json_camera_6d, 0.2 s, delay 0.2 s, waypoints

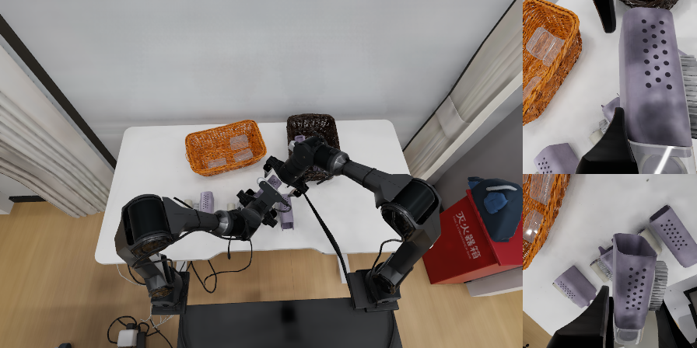R 56 30 899, -28 40 87, 75 65 -5, 86. L 1 91 926, 18 -16 97, 75 66 -3, 65. Camera 1014, 1 -50 -87
{"right": {"position": [0.056, 0.030, 0.899], "rotation": [0.591, -0.641, 0.489, 0.755, 0.654, -0.055], "gripper": 0.086}, "left": {"position": [0.001, 0.091, 0.926], "rotation": [0.639, -0.732, -0.239, 0.748, 0.663, -0.032], "gripper": 0.065}}

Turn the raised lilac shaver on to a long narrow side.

{"right": {"position": [0.045, 0.043, 0.927], "rotation": [0.587, -0.644, 0.491, 0.759, 0.649, -0.057], "gripper": 0.086}, "left": {"position": [0.001, 0.090, 0.926], "rotation": [0.638, -0.734, -0.235, 0.750, 0.661, -0.026], "gripper": 0.024}}
